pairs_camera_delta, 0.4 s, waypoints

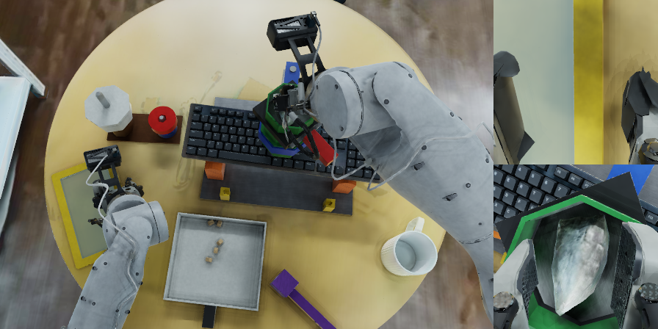R 74 -118 692, -28 -19 94, 94 -25 23, 43. L -307 52 916, -45 -26 86, 89 -26 38, 52. Camera 918, 0 -31 -95

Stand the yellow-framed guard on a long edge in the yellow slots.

R: position x=+12 y=-3 z=-45 rotation rx=+1.8 ry=-0.7 rz=-1.0 grip=+1 | L: position x=+1 y=+0 z=-1 rotation rx=+0.0 ry=+0.1 rz=+0.0 grip=-1
